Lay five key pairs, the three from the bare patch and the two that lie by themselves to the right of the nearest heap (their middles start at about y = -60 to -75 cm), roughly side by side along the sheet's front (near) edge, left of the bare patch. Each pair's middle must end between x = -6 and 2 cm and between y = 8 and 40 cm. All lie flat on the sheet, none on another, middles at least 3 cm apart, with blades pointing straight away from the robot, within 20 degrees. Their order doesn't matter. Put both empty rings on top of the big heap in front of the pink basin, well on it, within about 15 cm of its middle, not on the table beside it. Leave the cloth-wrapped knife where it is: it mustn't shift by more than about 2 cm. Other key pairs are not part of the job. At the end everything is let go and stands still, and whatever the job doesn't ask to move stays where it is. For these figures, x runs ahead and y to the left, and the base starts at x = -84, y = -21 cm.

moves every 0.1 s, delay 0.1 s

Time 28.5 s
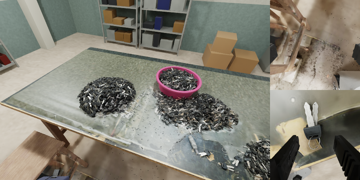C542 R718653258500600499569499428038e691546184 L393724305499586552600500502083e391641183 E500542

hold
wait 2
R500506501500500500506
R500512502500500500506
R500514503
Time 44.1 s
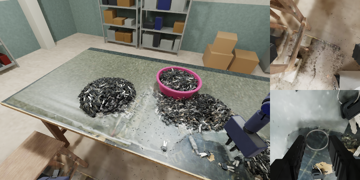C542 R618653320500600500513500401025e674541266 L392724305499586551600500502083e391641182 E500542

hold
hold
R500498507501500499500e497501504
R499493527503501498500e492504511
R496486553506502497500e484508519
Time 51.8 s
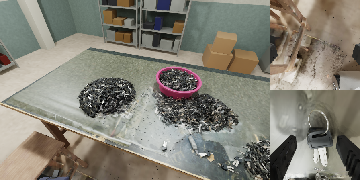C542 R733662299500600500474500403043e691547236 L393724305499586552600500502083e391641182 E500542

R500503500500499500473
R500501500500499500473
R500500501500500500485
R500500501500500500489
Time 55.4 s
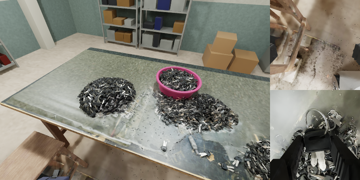C542 R706642325500600498546498411028e686540247 L393724305499586552600500502083e391641182 E500542

R448500534499467500490e486500528
R444501533499465501490e484500529
R441501531499464501490e483500529
R438500529499463501490e481500529
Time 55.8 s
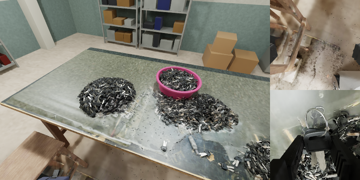C542 R682642338501600497585498448028e679540259 L393724305499586551600500502083e391641182 E500542

R434500527499461501490e479501529
R432501524500460501490e477501529
R430501521500460501490e476501528
R429501518499459500490e473502529
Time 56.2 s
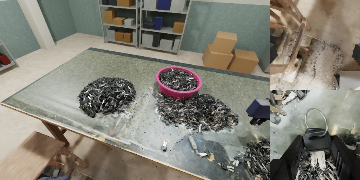C542 R657643347501600496600499499028e671540270 L393724305499586551600500502083e391641182 E500542

R427501514499459501490e471502528
R426500510499459501490e471502526
R426500506499459501490e470503525
R426500502499459501490e469503523
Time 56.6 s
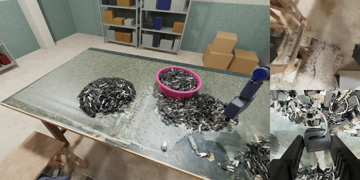C542 R626643353503600496580500560028e659541281 L393724305499586551600500502083e391641182 E500542

R428500498500459501490e469503521
R429500495500460501490e469503520
R431500492499461501490e467503519
R433499489499462501490e467503517
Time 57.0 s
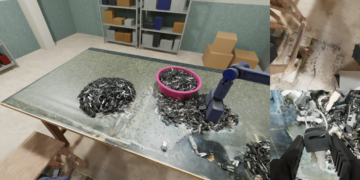C542 R591642351503600497522502598028e644542291 L393724305499586551600500502083e391641182 E500542

R435499486500463501490e468503515
R440499483500465501490e470503513
R443498482500466501490e470503511
R446498481500468501490e471503510
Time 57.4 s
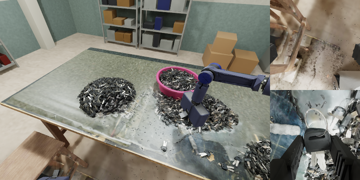C542 R565642344503600499467502594028e631544297 L393724305499586551600500502083e391641182 E500542

R450498480500470501490e472502508
R455498480500472501490e474502507
R459498480500475501490e476502506
R463498481500477501490e478502505
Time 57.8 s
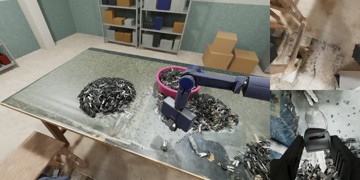C542 R548641337502600499434502575028e621545300 L393724305499586551600500502083e391641182 E500542

R468498482500479501490e480502504
R473499484500482500490e483502503
R478499487500485500490e486502502
R483499489500489501490e490501501
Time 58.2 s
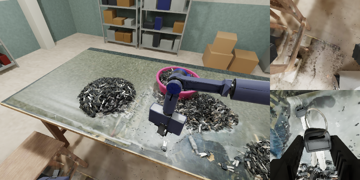C542 R535640330501600500414501551028e613545301 L393724305499586551600500502083e391641182 E500542

R488499492501492501490e493500501
R493500495501495500490e495500501
R498500498e497500500
hold
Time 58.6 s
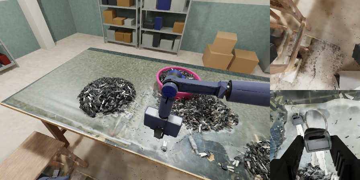C542 R530640327500600501409500542028e610546301 L393724305499586551600500502083e391641182 E500542

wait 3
R500507500
R500512500
R500514499
R500514500499499500490
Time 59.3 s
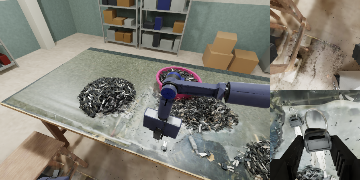C542 R530643326500600501409500542028e610547301 L393724305499586551600500502083e391641182 E500542

R500514499
R499514499
R499514500
R500509500
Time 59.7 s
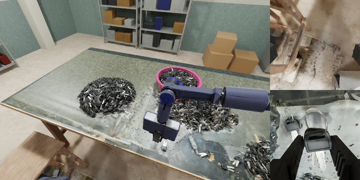C542 R529649326500600500409500541028e609551301 L393724305499586551600500502083e391641182 E500542

R500509500500499500490
R500512500
R500514499
R500514500500499500490
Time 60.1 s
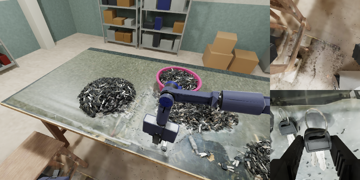C542 R530653326500600500408500540028e608554301 L393724305499586551600500502083e391641182 E500542

R500514500
R500514499
R500513499500499500490
R500509500
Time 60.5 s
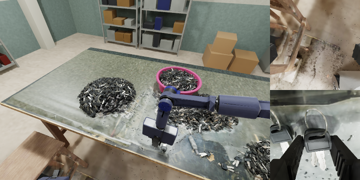C542 R530660326500600500408500539028e607557301 L393724305499586551600500502083e391641182 E500542

R500505500
R500504500
R500503500500500500514
R500501500500500500511
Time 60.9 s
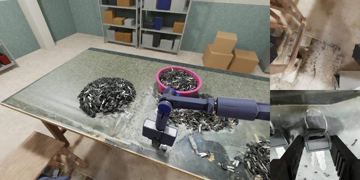C542 R530662326500600500408500539033e607558301 L393724305499586551600500502083e391641182 E500542

R500500500500500499505
hold
hold
hold
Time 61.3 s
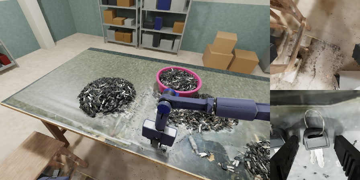C542 R529662326500600500408500538039e606558301 L393724305499586551600500502083e391641182 E500542

R500495500
R500489500
R500486500
R500486500
R500486500
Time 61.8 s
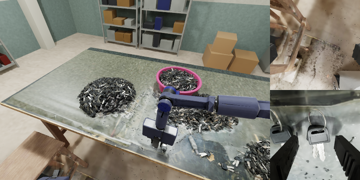C542 R530657326501600500408501538039e607556301 L393724305499586551600500502083e391641182 E500542

R500486500
R500487500
R500493500
hold
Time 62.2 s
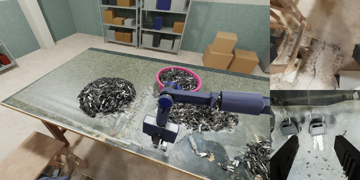C542 R530652326501600500408501538039e608553301 L393724305499586551600500502083e391641182 E500542

hold
hold
R506501502e505500500
R522502506500502500500e518498498
R544502509501506499500e535495496
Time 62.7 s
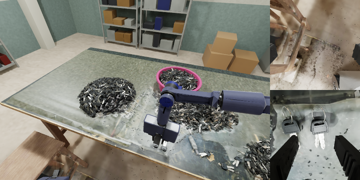C542 R532652327501600500408501539039e611553301 L393724305499586551600500502083e391641182 E500542

R563502510501508498500e549492491
R579503507501509498500e561490485
R588502501501511498500e569489477
R593501492501513499500e573488468
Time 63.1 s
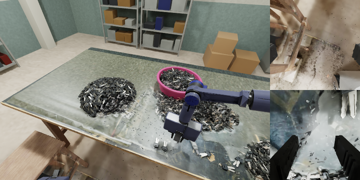C542 R559657331503600501414502551039e630553296 L391728308500586552600500501083e387645186 E500542

R594501482501514500500e574487459
R588500474500513500500e569488452
R579499466499513501500e562490448
R567499461499513502500e554492445
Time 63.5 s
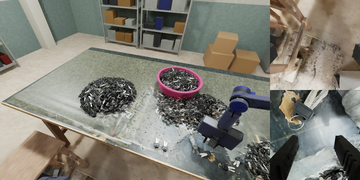C542 R601657320503600501427502569039e662548276 L391728308500586552600500501083e387645186 E500542

R553499462500511502500e544494448
R540499466500509502500e533495455
R527499473500507502500e522497466
R515500483500505501500e512499479
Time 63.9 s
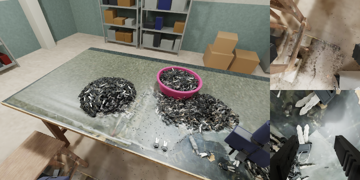C542 R617657306501600500436500577039e677545259 L391728308500586552600500501083e387645186 E500542

R505500495e504501494
hold
hold
hold
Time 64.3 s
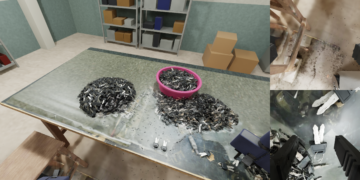C542 R622653303500600500438500578039e682541255 L393724305499586552600500502083e391641183 E500542

hold
R499506500
R498512501
R498514501499499500500
R498514500
R498514500
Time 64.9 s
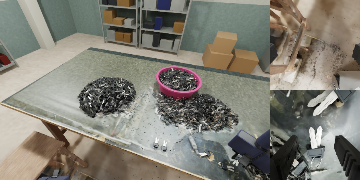C542 R621658304500600500437500578039e681543257 L393724305499586552600500502083e391641183 E500542

R499513501
R499510501
R499508500
R500506500
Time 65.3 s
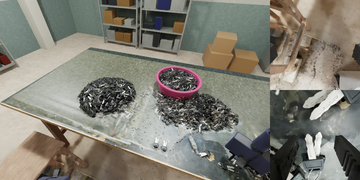C542 R621662304500600500437500578039e680545259 L393724305499586552600500502083e391641183 E500542

R500504500
R500502500500500500470
R500501500500500500470
R500500500500500500483
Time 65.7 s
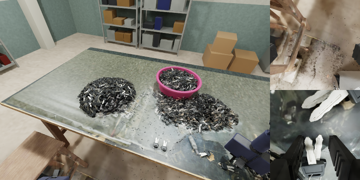C542 R621663304500600500437500578018e680545259 L393724305499586552600500502083e391641183 E500542

R500500500500500500492
R500501500500500500492
R499500500500500500492
R499494500
R500488500
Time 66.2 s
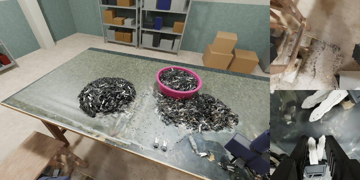C542 R621663304500600500437500578018e680545259 L393724305499586552600500502083e391641183 E500542

R500486500
R500486500
R500487500
R500487501
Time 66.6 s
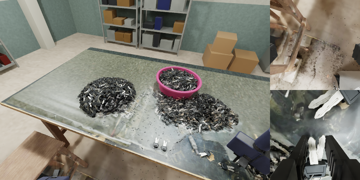C542 R621657303500600499438501578018e681543257 L393724305499586552600500502083e391641183 E500542

R500486501
R500490500
R500497500
hold
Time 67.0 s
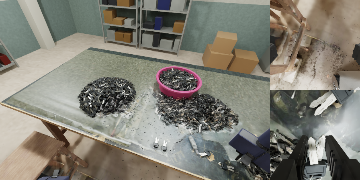C542 R621653304500600499438501578018e681541256 L393724305499586552600500502083e391641183 E500542

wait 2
R499500501e499500502
R498500504500501499490e498501504
R497500508501503499490e496503507
R494500513502504499490e494504510
R492499516502505498490e492506513
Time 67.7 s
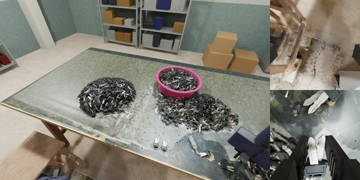C542 R620653307501600501441500580018e680542259 L393724305499586552600500502083e391641183 E500542

R489499519503507497490e490508516
R486499522504508497490e488509519
R483499526504509498490e486510520
R480499528505510498490e484512521
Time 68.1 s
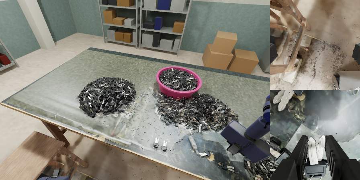C542 R614652317506600506452498587018e675546266 L393724305499586552600500502083e391641183 E500542

R476498528506512499490e482514522
R473497529506513500490e480515523
R470497530506514500490e477517524
R466497529507516501490e474520524
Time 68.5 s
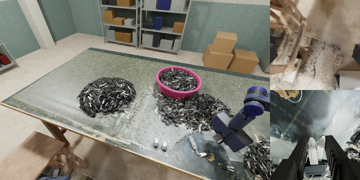C542 R605651328509599513468490594018e667551274 L393724305499586552600500502083e391641183 E500542

R462497528507517502490e473522523
R460497527506519503490e470523522
R458497525506520504490e469524520
R456497522507521505490e468525518
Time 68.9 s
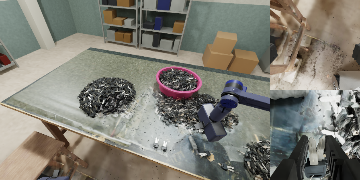C542 R589649340511597521497479598018e655561284 L393724305499586552600500502083e391641182 E500542

R456497519506522507490e467526516
R455497517505523508490e465527514
R456497514504524508490e463528512
R456497510503525508490e462527510
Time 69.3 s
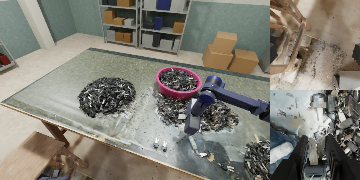C542 R570647349509596526534472590018e641572290 L393724305499586552600500502083e391641182 E500542

R457499507502526509490e461527507
R458500505501526509490e462526504
R461500501500526509490e462525502
R463501498499526509490e463524499
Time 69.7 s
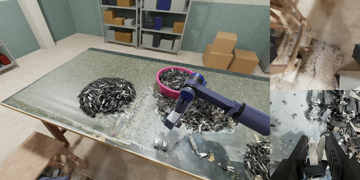C542 R551651353507596526572477566018e622587293 L391728308500586552600500501083e387645186 E500542

R466502495498526508490e463523497
R467503493497526508490e463522496
R470504491496526507490e465520494
R473505489495525506490e467517493
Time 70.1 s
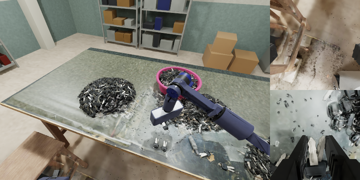C542 R537651351505598521594489531018e607597292 L391728308500586552600500501083e387645186 E500542

R475505488495523506490e470516492
R478505487495522505490e472514492
R480506486494520504490e474512492
R482505486494518503490e476510492
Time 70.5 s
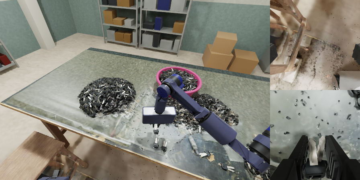C542 R526654346503599511600498492018e593604288 L391728308500586552600500501083e387645186 E500542

R484505487495516503490e479509492
R486504488495514502490e482508493
R489504489495512501490e484505494
R491503491497509501490e488504495
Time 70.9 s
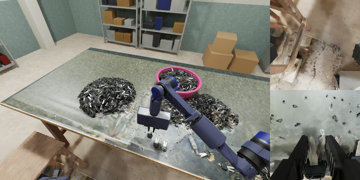C542 R521656341501600504596500472018e586607286 L391728308500586552600500501083e387645186 E500542

R494502494498506501490e492503496
R496501496498503500490e495501498
R498500498e497500499
hold
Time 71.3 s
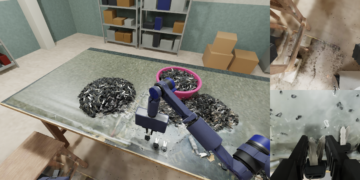C542 R519657339501600500593499464018e582608284 L391728308500586552600500501083e387645186 E500542

hold
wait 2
R499506500
R499512500500498501490
R499514500500497501490
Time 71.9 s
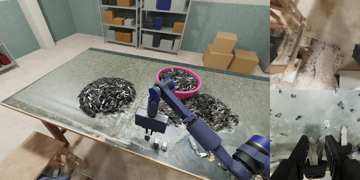C542 R519658339500600500594500465018e582609284 L391728308500586552600500501083e387645186 E500542

R499514500500497500490
R500513500
R499512500500498500490
R499509500
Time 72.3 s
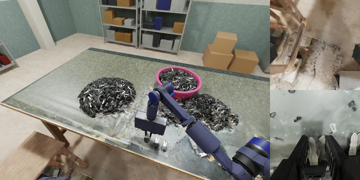C542 R518663339500600500595500468018e582610283 L391728308500586552600500501083e387645186 E500542

R500505500
R500504500
R500503500500500500514
R500501500500500500513
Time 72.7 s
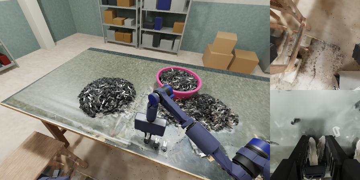C542 R518666339500600500595500469024e582611282 L391728308500586552600500501083e387645186 E500542

R500500500500500500506
hold
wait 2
R500494500
R500488500
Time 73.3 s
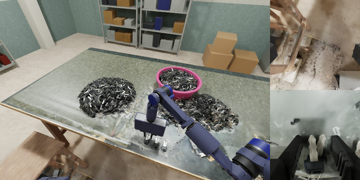C542 R519666339500600500595500469030e582611282 L391728308500586552600500501083e387645186 E500542

R500486500
R500490500
R499490500500500500514
R500487500500500500514
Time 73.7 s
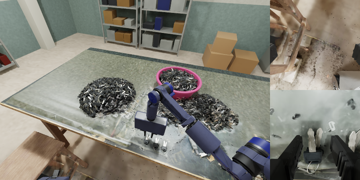C542 R519662339501600499595499469034e582610283 L391728308500586552600500501083e387645186 E500542

R500486501500500500506
R500489500
R500495500
hold
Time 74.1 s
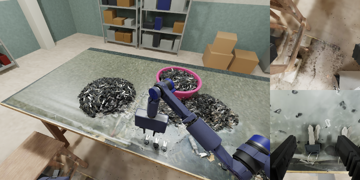C542 R519657339501600499595499469044e582608284 L391728308500586552600500501083e387645186 E500542

hold
hold
R501498503502498500500e504499501
R507495509505493500500e513496505
R516492517508486499500e525491510
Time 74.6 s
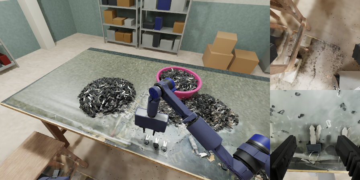C542 R520656340500600503596501474044e586606286 L391728308500586552600500501083e387645186 E500542

R525490522511480497500e537485514
R532488523512476495500e547478516
R540488521511471493500e556471515
R548491514510468491500e564465512
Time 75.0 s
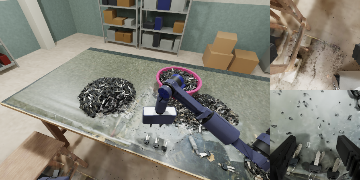C542 R530652348502598518600497506044e601600290 L391728308500586552600500501083e387645186 E500542

R558495504507467489500e571458506
R566499493503466488500e572453499
R572504481499468488500e573451490
R577508469495471490500e571449481
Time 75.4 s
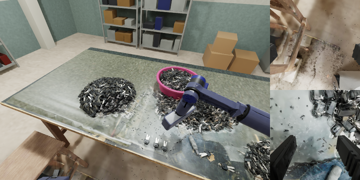C542 R559651346505596527578479560044e634579290 L391728308500586552600500501083e387645186 E500542

R579510457492474492500e569449473
R575510448490478494500e561454466
R568508442489482497500e554459462
R558506440489487500500e546464460
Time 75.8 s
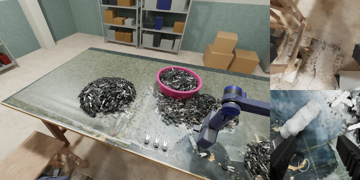C542 R590655324506599514548485586044e660560278 L391728308500586552600500501083e387645186 E500542

R545505443489491502500e537472462
R532503451491493503500e528479467
R521501463494496503500e520485474
R512501477496498502500e511492485
